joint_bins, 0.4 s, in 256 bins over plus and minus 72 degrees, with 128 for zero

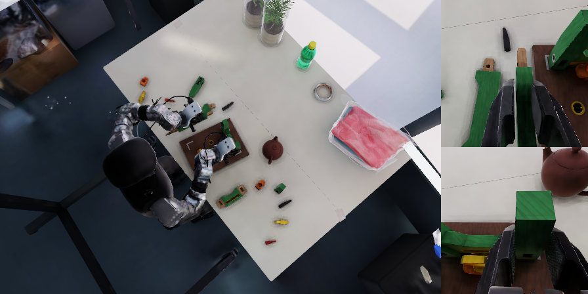R joints -23 -2 22 -16 43 48 -64, 347 -66 67, 85 -16 -50, -19 -98 0, 26. L joints -29 50 -22 -31 -95 49 60, 316 117 96, 79 -14 -60, -17 -99 0, 14. Camera 107 -282 1257, 15 21 -97, 79 -61 -1

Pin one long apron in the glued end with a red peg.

128 128 128 128 128 127 128 172 127 123 124 127 129 127 134 0
